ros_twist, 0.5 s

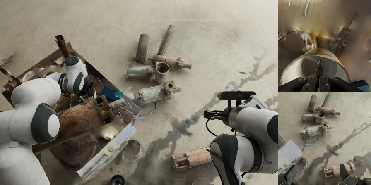R 348 -364 390, 47 1 -88, -2 -100 -2, 89. L 628 283 45, 0 0 -100, 78 -62 0, 3. Camera 71 -13 1158, 44 -3 -90, -3 -100 1

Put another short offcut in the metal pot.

right_twist: {linear: {x: 0.000, y: 0.000, z: 0.000}, angular: {x: 0.00, y: 0.00, z: 0.00}}
right_gripper: {position: 0.089}
left_twist: {linear: {x: 0.000, y: -0.001, z: -0.001}, angular: {x: 0.00, y: 0.00, z: 0.00}}
left_gripper: {position: 0.000}
